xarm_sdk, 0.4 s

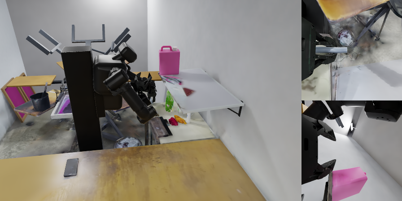R 254 244 429, 43 71 55, 81 -57 11, 79. L 354 493 -1, 2 36 -93, 100 -7 0, 20. Camera -45 -1467 1060, 18 87 -46, 98 -20 0
right.set_servo_cartesian([254.4, 244.3, 428.9, 11.2, -55.6, -134.5])
right.set_gripper_position(713)
left.set_servo_cartesian([354.5, 492.7, -1.1, -179.8, -20.9, 86.0])
left.set_gripper_position(183)

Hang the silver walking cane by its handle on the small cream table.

right.set_servo_cartesian([254.5, 244.3, 428.9, 11.3, -55.6, -134.6])
right.set_gripper_position(716)
left.set_servo_cartesian([354.4, 492.5, -9.7, -179.7, -21.0, 85.9])
left.set_gripper_position(0)
